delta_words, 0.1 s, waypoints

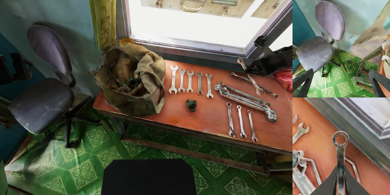R 450 426 384, -21 91 36, 86 -1 50, 11. L -392 291 265, -17 65 74, 97 0 23, 99. Base. Camera 501, 1 87 50, 100 -1 0

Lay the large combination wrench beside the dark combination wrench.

R left 14 up 20 near 3 tipnear 4 cw 9 tipright 2 close 11 L left 1 ccw 1 close 1 B500500500
